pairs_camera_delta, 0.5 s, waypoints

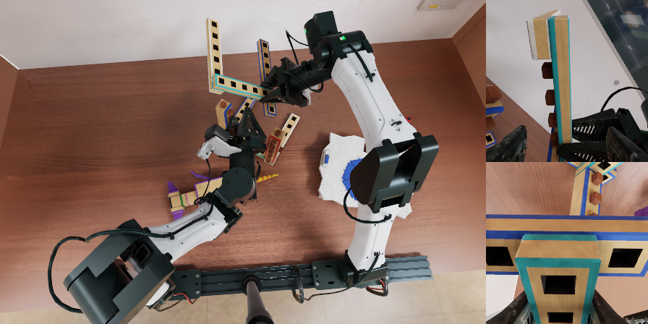R 54 -174 668, -76 20 62, 8 97 -21, 31. L -7 -104 602, -4 -97 24, 61 -21 -77, 50. Camera 786, 0 -32 -95

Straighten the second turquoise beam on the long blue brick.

R: position x=-9 y=+4 z=+0 rotation rx=-1.3 ry=-3.1 rz=-0.4 grip=-31 | L: position x=-8 y=+2 z=+1 rotation rx=+0.1 ry=-1.0 rz=-2.8 grip=+1
